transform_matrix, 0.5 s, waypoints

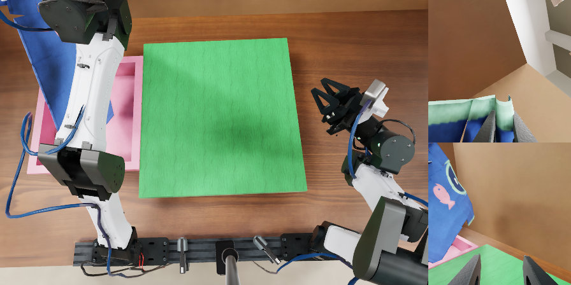R 323 -207 300, 66 73 21, 75 -66 -7, 33. L 426 345 589, 24 92 30, 37 -37 85, 11. Camera 18 18 885, 31 0 -95, -3 -100 -1
right matrix: -0.085 0.750 0.656 0.323 -0.204 -0.657 0.726 -0.207 0.975 -0.072 0.209 0.300; gripper: 0.033
left matrix: -0.899 0.367 0.239 0.426 0.095 -0.369 0.925 0.345 0.428 0.854 0.297 0.589; gripper: 0.011

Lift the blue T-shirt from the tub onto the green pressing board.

right matrix: -0.087 0.752 0.653 0.323 -0.205 -0.655 0.727 -0.207 0.975 -0.071 0.211 0.300; gripper: 0.032
left matrix: -0.917 0.327 0.230 0.413 0.086 -0.402 0.912 0.343 0.390 0.855 0.340 0.610; gripper: 0.000
